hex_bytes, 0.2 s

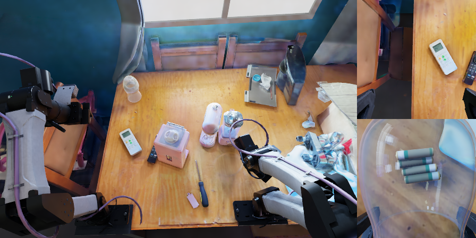R 326 820 302, 49 83 26, 59 -9 -80, 79. L -367 558 383, -1 90 43, 100 -2 6, 90. Camera 861, -2 83 55, 100 3 0

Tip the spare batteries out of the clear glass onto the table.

7D28028197FC9618073DE800800800800800800000
